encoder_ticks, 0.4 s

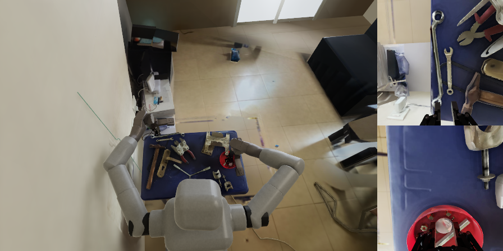R joints 95 51 -127 -93 -34 -46 43, 379 -273 29, -3 0 -100, -8 100 0, 28. L joints -92 27 111 -52 -30 20 -62, 604 207 126, 15 -16 -97, -99 -7 -14, 18. Camera -83 26 1348, 51 -2 -86, -6 -100 -2
3133,2627,599,992,1665,1519,2541,28,997,2357,3313,1462,1707,2274,1343,18

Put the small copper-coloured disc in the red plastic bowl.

3139,2631,600,987,1673,1517,2551,43,997,2357,3313,1462,1707,2274,1343,17
